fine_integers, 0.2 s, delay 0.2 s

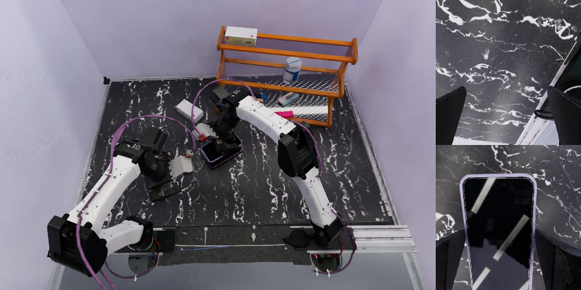R 326 46 77, -28 49 -83, 85 53 3, 77. L 160 239 109, 5 -24 -97, -97 -26 1, 91. Camera -173 17 940, 51 3 -86, -1 -100 -4
32597,4552,7741,-12469,-22858,-4242,7742,15961,23893,10932,23574,-18092,2841,9111

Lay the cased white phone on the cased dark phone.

32291,4241,4029,-12588,-22704,-3673,6620,15959,23903,10945,23582,-18088,2846,9140
